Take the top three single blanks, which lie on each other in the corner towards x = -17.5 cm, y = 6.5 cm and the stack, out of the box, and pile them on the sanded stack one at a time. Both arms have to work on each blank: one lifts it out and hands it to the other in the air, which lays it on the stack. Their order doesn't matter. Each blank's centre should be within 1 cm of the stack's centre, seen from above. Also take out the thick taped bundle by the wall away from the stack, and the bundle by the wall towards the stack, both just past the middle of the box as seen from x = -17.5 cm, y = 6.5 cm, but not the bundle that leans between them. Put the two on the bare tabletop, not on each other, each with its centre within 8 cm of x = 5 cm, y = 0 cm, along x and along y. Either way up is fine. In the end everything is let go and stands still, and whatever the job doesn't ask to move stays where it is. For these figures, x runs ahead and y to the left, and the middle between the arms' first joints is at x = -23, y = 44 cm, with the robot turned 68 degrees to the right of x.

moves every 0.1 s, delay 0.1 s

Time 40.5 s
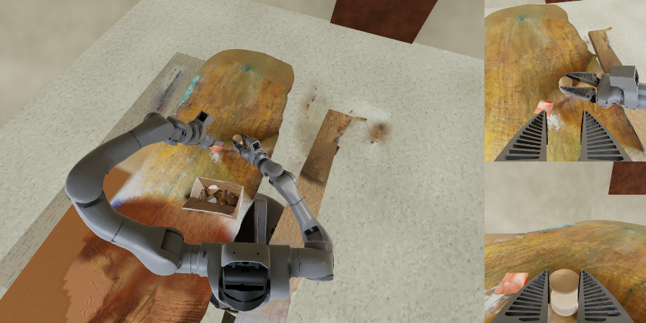C559 R492804464451534580585498553048e566800324 L469764432535582546581499442056e398666328

R500512500
R500511500
R501512500
R502511499
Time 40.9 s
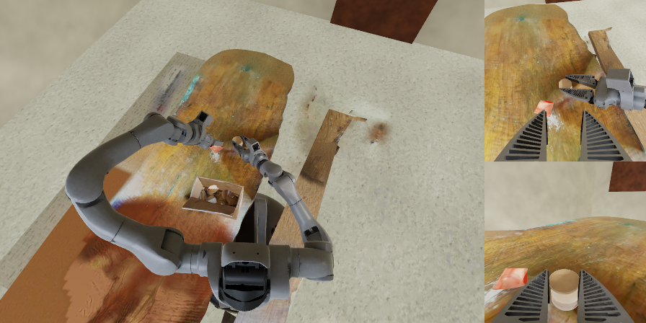C559 R491808464451535580585499553048e566800324 L469764432535582546581499442056e398666328

R502509500
R502507500
R502506500
R502504500500500499514
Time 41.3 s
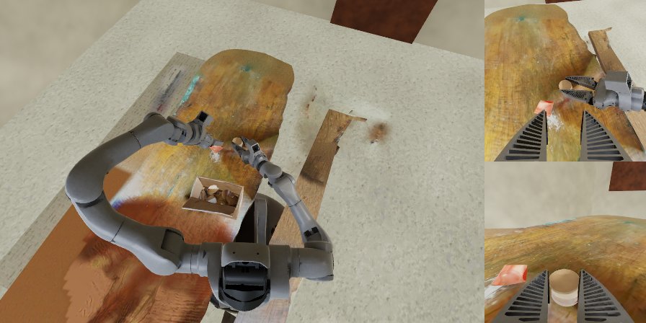C559 R491810464451535580585499553048e566800323 L469764432535582546581499442056e398666328

R502504500500500499513
R502503500500500499507
R502503500
R501503500
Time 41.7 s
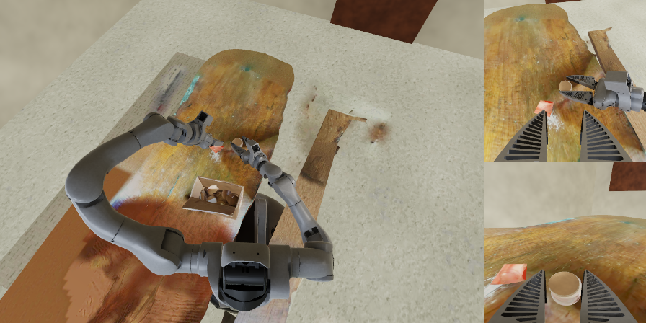C559 R492810464451535580585499553060e566800323 L469764432535582546581499442056e398666328

R501502500
R501498500
R501493500
R500486500
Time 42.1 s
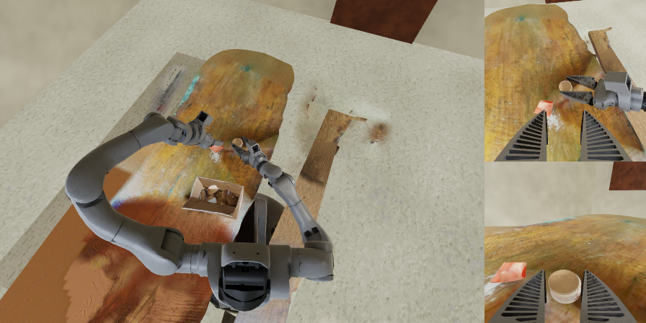C559 R492811464451536580585498553060e566800323 L469764432535582546581499442056e398666328

R500481502
R500479502
R500479502
R500480502
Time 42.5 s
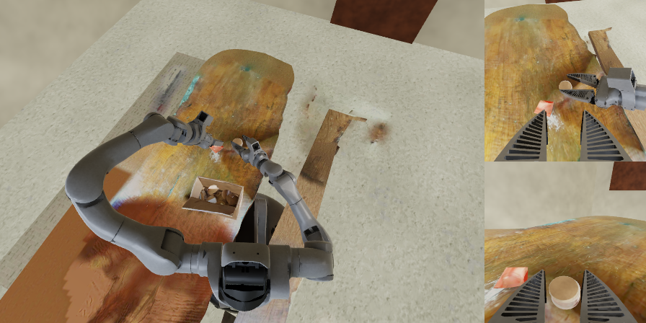C559 R492806464451536579585498553060e566800325 L469764432535582546581499442056e398666328

R500484502
R500489502
R500493501
R500494501
